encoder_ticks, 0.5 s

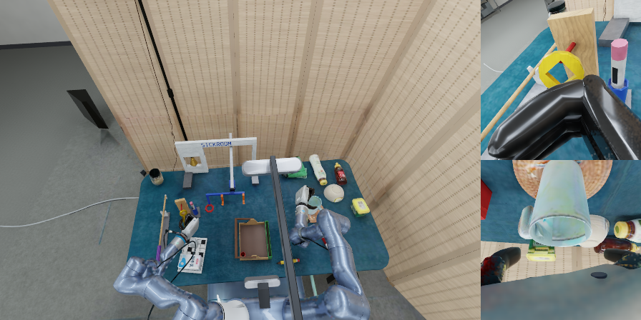R joints 78 -88 -3 -86 9 82 -93, 507 -318 149, 10 -67 -74, 99 16 -1, 87, tips -10 75 135, -22 148 146, -25 79 89, -39 79 74, -58 82 68. L joints -34 -76 4 -72 91 59 87, 462 373 111, 67 57 -47, 50 -82 -28, 13, tips 2 99 115, 24 111 141, 24 77 86, 39 75 74, 56 75 66. Camera -57 62 1249, 62 -1 -79, -5 -100 -3
2933,1044,2014,1067,2148,2981,995,87,-10,75,135,-22,148,146,-25,79,89,-39,79,74,-58,82,68,1664,1182,2091,1232,3087,2715,3039,13,2,99,115,24,111,141,24,77,86,39,75,74,56,75,66

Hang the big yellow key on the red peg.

2933,1044,2014,1067,2148,2981,995,93,-10,76,134,-22,148,146,-25,79,89,-39,79,74,-58,82,68,1675,1145,2100,1321,3114,2747,3021,0,2,99,115,24,111,141,24,77,86,39,75,74,56,75,66
